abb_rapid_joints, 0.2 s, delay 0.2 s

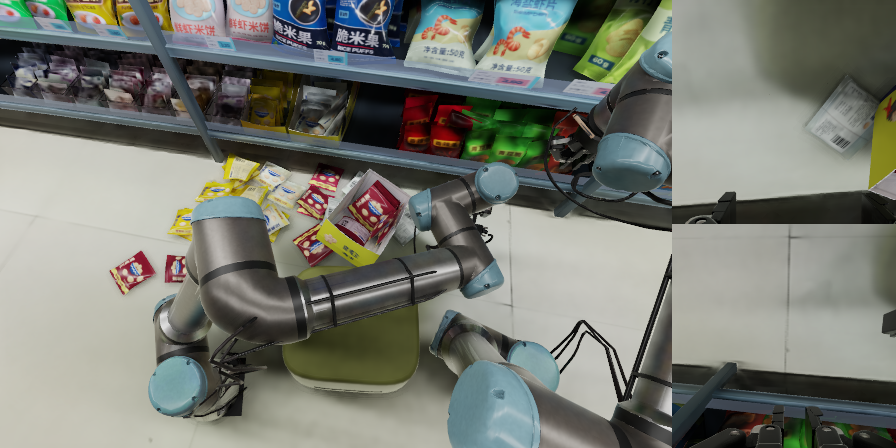R joints 60 -114 98 -90 -94 -17, 380 -471 434, 22 -19 -96, 24 96 -14, 19. L joints 15 -56 68 -111 -70 -55, 410 -293 207, 36 -6 -93, 30 95 5, 88. Camera -39 23 1003, 46 0 -89, -4 -100 -2
T_ROB_R: MoveAbsJ [59.9,-114.3,98.0,-90.3,-93.5,-17.4], vmax, fine, tool0;
T_ROB_R: g_MoveTo 18.5;
T_ROB_L: MoveAbsJ [15.0,-56.4,67.5,-110.8,-70.5,-55.1], vmax, fine, tool0;
T_ROB_L: g_MoveTo 87.6;

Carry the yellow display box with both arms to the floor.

T_ROB_R: MoveAbsJ [61.7,-114.9,97.8,-86.9,-93.2,-14.5], vmax, fine, tool0;
T_ROB_R: g_MoveTo 19.0;
T_ROB_L: MoveAbsJ [15.7,-59.2,68.2,-108.6,-70.7,-53.0], vmax, fine, tool0;
